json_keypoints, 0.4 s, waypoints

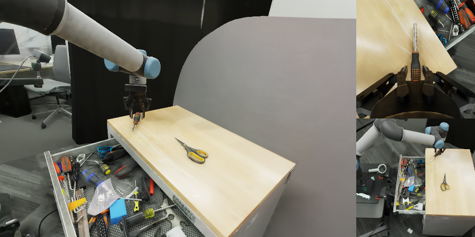R 696 345 32, -7 -10 -99, -82 57 0, 44. Camera 318 -375 390, 61 68 -41, 77 -64 9
{"arm": {"points": [705.1, 357.0, 151.5, 722.4, 326.7, 32.4, 670.2, 363.3, 32.5]}}

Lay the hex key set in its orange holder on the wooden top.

{"arm": {"points": [704.4, 356.3, 163.8, 721.7, 325.8, 44.7, 669.5, 362.6, 44.8]}}
